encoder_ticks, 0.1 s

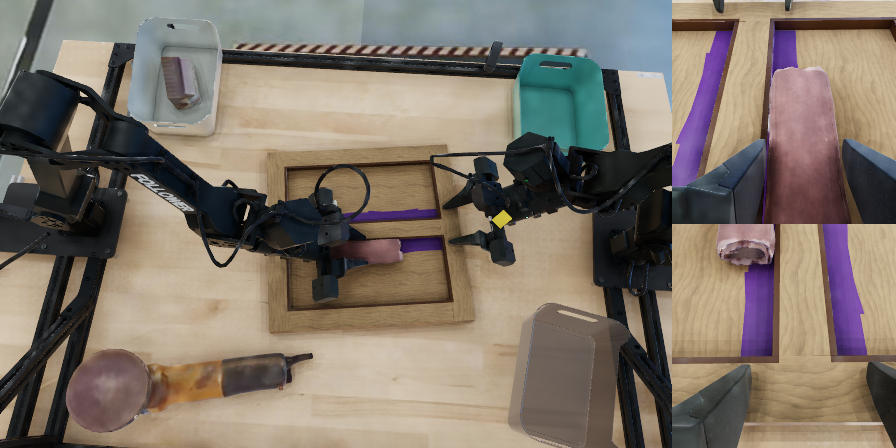R joints -14 79 15 18 -15 -15, 29 -165 35, -9 71 -70, 99 12 0, 57. L joints -7 113 45 33 -12 -8, -29 -8 39, 10 -82 -56, -99 -12 0, 38. Camera -276 25 795, 36 1 -93, 6 -100 1
1887,2946,2216,2250,1877,1879,57,1969,3330,2561,2425,1913,1952,38

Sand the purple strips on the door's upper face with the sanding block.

1887,2946,2216,2250,1877,1879,56,1961,3305,2515,2443,1907,1947,0
